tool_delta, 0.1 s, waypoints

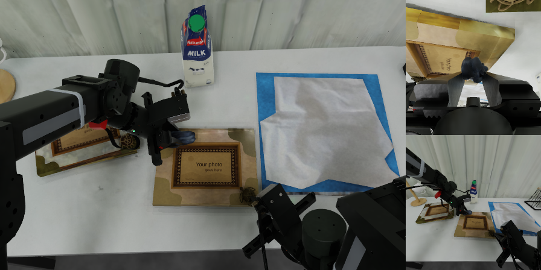R 93 653 169, -53 49 69, -80 0 -60, 0. L -68 640 307, 61 79 6, -20 8 98, 26. Camera 702, -2 90 44, 100 2 0

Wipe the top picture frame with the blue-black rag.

R505500505500499499500 L509500499499498501474
